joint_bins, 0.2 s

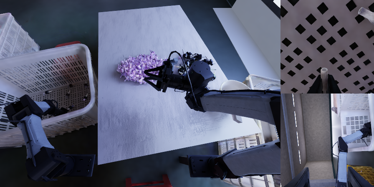R joints 23 99 39 59 -52 90, 329 -24 199, 26 97 -2, -2 -1 -100, 45. L joints 46 190 123 -22 3 -20, 312 624 -360, 6 -1 -100, 91 -40 6, 8. Camera 52 4 572, 46 0 -89, 1 -100 0

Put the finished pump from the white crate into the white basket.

128 128 128 128 128 128 120 127 133 131 134 126 126 0
